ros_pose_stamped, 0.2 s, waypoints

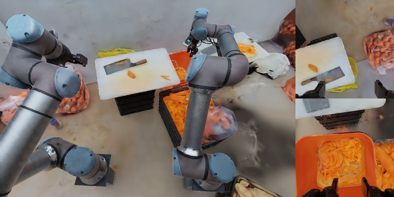R 805 -269 494, 1 1 -100, -96 -29 -1, 45. L 381 365 778, 47 1 -89, 1 100 2, 88. Camera -134 13 1310, 54 2 -84, 4 -100 1
right_pose: {position: {x: 0.8052, y: -0.2687, z: 0.4943}, orientation: {x: -0.803, y: 0.596, z: -0.001, w: 0.004}}
right_gripper: {position: 0.0455}
left_pose: {position: {x: 0.3812, y: 0.3648, z: 0.7782}, orientation: {x: 0.009, y: 0.971, z: 0.009, w: 0.240}}
left_gripper: {position: 0.0876}

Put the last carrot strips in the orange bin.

right_pose: {position: {x: 0.7317, y: -0.2046, z: 0.5112}, orientation: {x: -0.737, y: 0.676, z: -0.001, w: 0.014}}
right_gripper: {position: 0.0456}
left_pose: {position: {x: 0.3812, y: 0.3648, z: 0.7783}, orientation: {x: 0.009, y: 0.971, z: 0.009, w: 0.240}}
